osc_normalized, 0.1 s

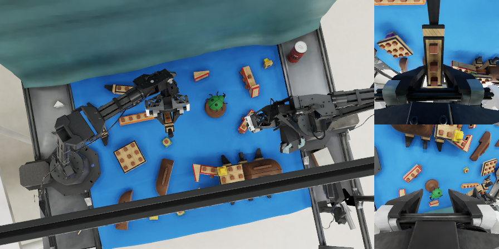R 4 -216 275, 3 35 -94, -16 93 34, 54. L 91 70 165, -45 10 -88, -3 -99 -10, 31. Camera -193 47 1399, 20 -3 -98, -18 -98 0

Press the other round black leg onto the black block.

[0.001, 0.006, 0.001, 0.000, 0.000, 0.000, -0.63, 0.113, -0.058, -0.014, -0.046, -0.190, -0.102, 1.00]
